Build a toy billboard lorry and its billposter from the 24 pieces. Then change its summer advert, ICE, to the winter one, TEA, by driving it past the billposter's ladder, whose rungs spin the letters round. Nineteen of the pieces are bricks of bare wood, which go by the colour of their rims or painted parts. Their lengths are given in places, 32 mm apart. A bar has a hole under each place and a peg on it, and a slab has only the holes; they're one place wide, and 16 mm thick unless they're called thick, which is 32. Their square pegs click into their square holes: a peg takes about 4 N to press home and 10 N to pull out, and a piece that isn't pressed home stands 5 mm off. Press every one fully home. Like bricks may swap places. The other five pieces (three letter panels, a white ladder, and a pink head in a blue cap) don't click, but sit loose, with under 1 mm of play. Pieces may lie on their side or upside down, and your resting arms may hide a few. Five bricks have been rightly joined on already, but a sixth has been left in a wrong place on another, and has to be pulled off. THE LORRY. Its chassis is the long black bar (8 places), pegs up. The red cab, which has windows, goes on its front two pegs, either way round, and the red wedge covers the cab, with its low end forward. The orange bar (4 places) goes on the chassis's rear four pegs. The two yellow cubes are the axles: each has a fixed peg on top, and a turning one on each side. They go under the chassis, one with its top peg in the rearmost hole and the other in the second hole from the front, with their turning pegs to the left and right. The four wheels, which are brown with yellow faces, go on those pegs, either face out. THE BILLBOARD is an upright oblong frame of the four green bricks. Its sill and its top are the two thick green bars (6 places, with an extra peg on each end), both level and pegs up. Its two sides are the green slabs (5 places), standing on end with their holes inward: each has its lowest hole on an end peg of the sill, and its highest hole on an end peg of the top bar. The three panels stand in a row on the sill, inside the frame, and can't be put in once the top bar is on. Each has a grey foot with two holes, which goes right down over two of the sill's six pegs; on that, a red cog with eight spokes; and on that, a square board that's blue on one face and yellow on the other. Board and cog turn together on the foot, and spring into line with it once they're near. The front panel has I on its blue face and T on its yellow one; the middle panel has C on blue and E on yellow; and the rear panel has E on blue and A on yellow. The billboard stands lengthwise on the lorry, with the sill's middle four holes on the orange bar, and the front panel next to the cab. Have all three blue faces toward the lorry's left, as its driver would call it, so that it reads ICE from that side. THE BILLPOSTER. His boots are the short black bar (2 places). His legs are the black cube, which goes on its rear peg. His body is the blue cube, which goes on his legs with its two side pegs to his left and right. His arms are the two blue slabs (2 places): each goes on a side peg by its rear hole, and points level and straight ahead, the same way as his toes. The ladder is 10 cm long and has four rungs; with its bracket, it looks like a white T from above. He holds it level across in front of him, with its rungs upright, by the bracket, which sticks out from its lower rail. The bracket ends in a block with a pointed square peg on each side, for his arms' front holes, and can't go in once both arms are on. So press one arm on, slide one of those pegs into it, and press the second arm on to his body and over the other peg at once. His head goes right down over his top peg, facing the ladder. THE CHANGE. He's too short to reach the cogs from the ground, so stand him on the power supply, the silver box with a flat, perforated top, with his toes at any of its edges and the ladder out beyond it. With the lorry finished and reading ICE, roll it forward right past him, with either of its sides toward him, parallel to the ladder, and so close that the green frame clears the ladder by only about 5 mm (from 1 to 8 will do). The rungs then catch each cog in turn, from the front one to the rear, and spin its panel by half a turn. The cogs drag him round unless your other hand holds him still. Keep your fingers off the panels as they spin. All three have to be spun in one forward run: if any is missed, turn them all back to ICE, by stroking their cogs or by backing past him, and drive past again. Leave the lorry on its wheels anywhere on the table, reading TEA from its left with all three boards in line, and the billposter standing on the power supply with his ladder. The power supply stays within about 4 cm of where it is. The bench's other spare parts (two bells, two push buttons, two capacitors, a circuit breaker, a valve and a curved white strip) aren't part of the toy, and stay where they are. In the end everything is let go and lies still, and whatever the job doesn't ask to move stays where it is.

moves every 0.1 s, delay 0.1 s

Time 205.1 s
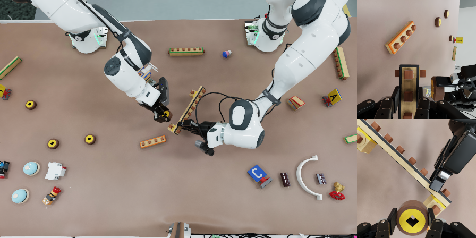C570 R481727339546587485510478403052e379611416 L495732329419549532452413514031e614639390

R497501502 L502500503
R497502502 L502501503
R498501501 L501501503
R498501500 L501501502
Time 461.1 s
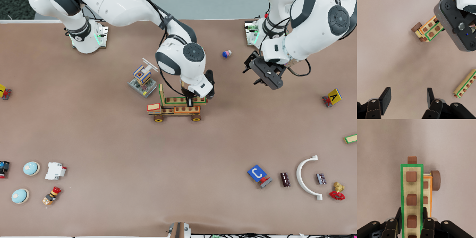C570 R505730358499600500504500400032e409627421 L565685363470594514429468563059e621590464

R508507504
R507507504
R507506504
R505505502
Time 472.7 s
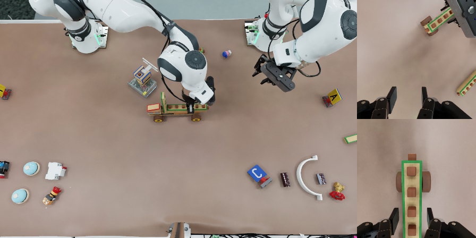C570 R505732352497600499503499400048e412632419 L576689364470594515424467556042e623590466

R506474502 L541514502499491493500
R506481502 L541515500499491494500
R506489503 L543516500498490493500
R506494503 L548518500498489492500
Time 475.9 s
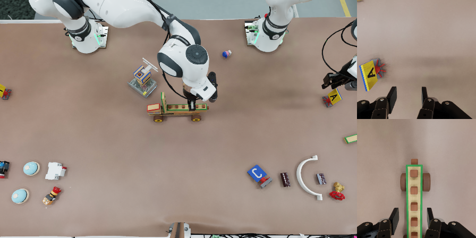C570 R507725353498600500503500400048e411631420 L667719370492600501400492497042e628590462

L544518496501492494500
L541517496501493494500
L537515495501494494500
L534514495501494495500
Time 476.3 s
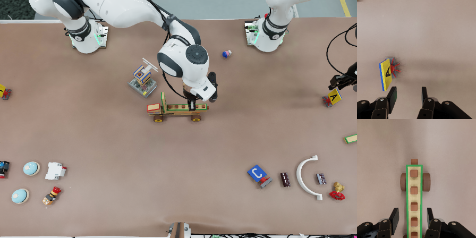C570 R507725353498600500503500400048e411631420 L676722370494600500401494491042e630590458

L531512495501495495500
L527511496501496495500
L524510496501496496500
L522510496501497496500
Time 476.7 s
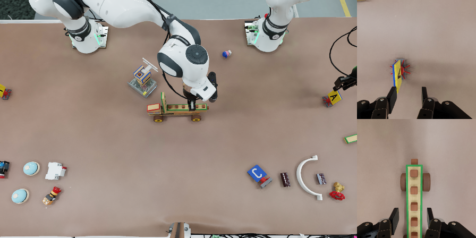C570 R507725353498600500503500400048e411631420 L682724370496600499401496486042e631591455

L521509496501497496500
L520509496501497496500
L520510496501497496500
L518509496501497496500
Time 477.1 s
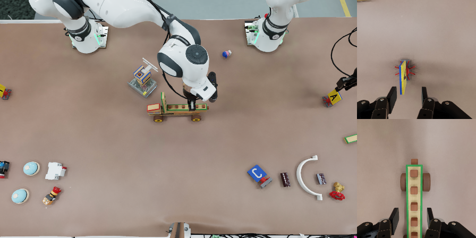C570 R507725353498600500503500400048e411631420 L685725370497600498401497484042e632591453

L515508496502498497500
L513507495502499497500
L511506495502499497500
L510506496502499497500
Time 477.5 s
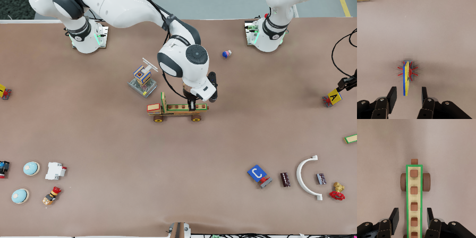C570 R507725353498600500503500400048e411631420 L687726370498600498401497483042e633591452

L510506496502499497500
L509506497
L506505497
L503503498
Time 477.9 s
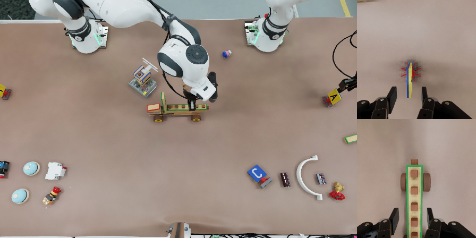C570 R507725353498600500503500400048e411631420 L689727370500600500402500482042e633592450

hold
hold
L499498500
L499498501
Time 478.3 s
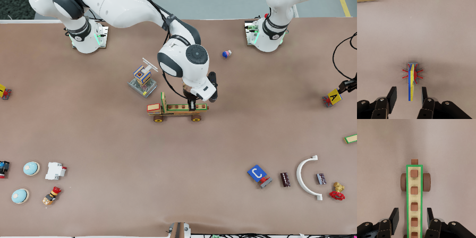C570 R507725353498600500503500400048e411631420 L689728369500600500402501482042e634592448

L499498501
L499498501
L499498501
L498498501
L498498501
L498498501
L498509501
L498518501
L498525502
L498524502
L499525501
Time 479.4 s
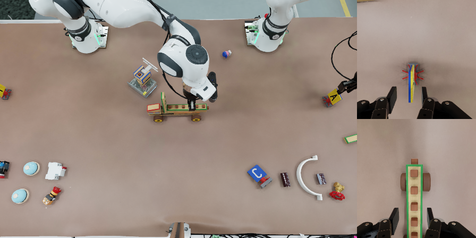C570 R507725353498600500503500400048e411631420 L689730369501600500402501482042e634592448

L499524500
L499522499
L498521499
L498520498
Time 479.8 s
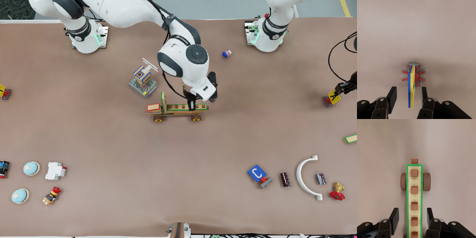C570 R507725353498600500503500400048e411631420 L690735370502600500402502482042e635593444

L498519498
L498519499
L498518499
L498515500
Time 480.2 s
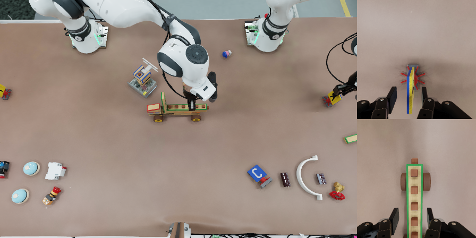C570 R507725353498600500503500400048e411631420 L689738369502600500402502481042e636594442

L498512500
L498509500
L498508500
L499508499
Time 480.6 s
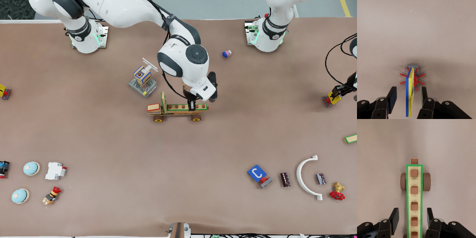C570 R507725353498600500503500400048e411631420 L689739369502600500402502481042e636594440

L499507500
L500506500
L500503500
hold
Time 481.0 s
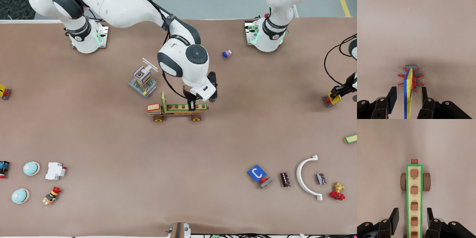C570 R507725353498600500503500400048e411631420 L689741370500600500402500482042e637595439

hold
L501498499
L501498499
L500498499
L500498499
L500498499
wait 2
L500499500500500500460
L500499501500500500460
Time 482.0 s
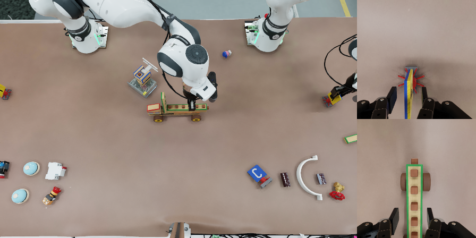C570 R507725353498600500503500400048e411631420 L689742369501600500402501482042e637595439

L499499501500500500460
L499499501500500500474
L499499501500500500489
L499499501500500500492
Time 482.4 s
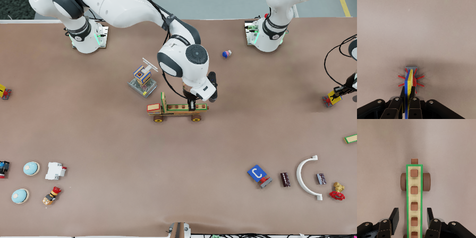C570 R507725353498600500503500400048e411630420 L689741369501600500402501482008e637595439

L499499501500500500492
L499499501500500500492
R496476500 L499487501
R493453500 L498474501
R488431500 L483460500500505501492
R483418502 L467450499500509500492
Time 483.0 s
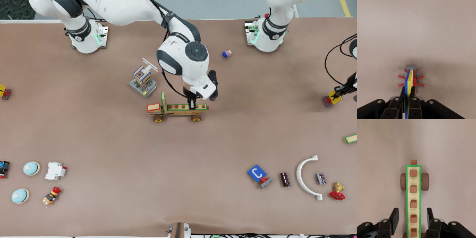C570 R506717352499600499503499400048e409627421 L688738369500600499401500483008e635594443

R471419501 L450445498500514500492
R462427500 L438445498500517499492
R454450500 L439454502501516499492
R448470501 L446462504501514498492
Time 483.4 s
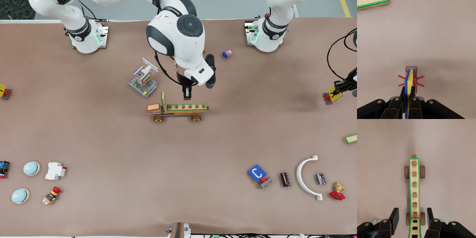C570 R500695352500600498502498400048e404618425 L676724366499600499400499497008e630591453

R446485503502498502500 L454468505501511498492
R456494505502498502500 L469479506501508498492
R458497506 L469481505501508498492
R458499505 L467482504501509498492
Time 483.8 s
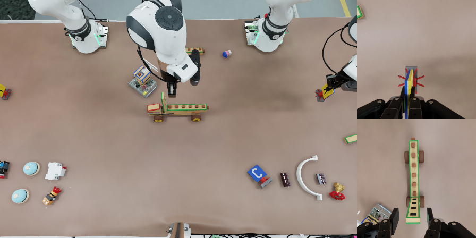C570 R485689352498600499501499400048e395609429 L661714365498600498401498511008e625590465

R453500504 L461480503501511498492
R460499503 L468482503501509498492
R458498503 L466483503501510498492
R458497503 L464485503501511498492
